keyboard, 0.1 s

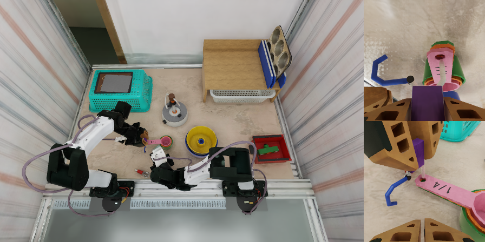R -136 889 315, -50 35 80, 85 -1 53, 0. L -180 867 372, 57 82 -6, 9 1 100, 21. Camera 960, -1 88 48, 100 1 0

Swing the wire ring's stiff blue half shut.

L> f2 x21
